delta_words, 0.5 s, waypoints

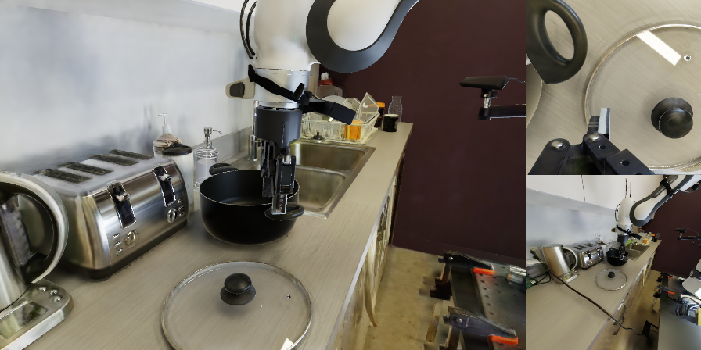R 18 232 521, -5 100 -3, 19 -2 -98, 70. Camera 396, 0 33 94, 100 0 0

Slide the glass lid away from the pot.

R left 60 down 56 near 67 tipaway 2 ccw 7 tipright 3 open 1
